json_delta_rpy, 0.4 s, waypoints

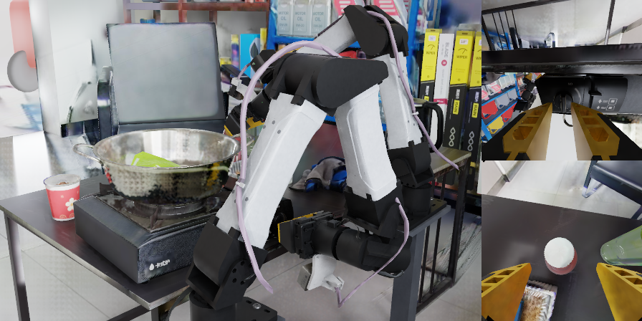R 509 -297 111, 69 14 -71, 20 -98 0, 94. L 97 7 43, 97 -19 -12, 20 98 1, 25. Camera -439 720 436, 65 -70 -29, -73 -68 0

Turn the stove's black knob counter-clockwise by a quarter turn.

{"right": {"position": {"x": 15.8, "y": 6.5, "z": -22.0}, "rotation": {"roll": -0.1, "pitch": 0.7, "yaw": 0.1}}, "left": {"position": {"x": 9.9, "y": 1.0, "z": 4.0}, "rotation": {"roll": -0.2, "pitch": -0.5, "yaw": 0.5}, "grip": 0.26}}
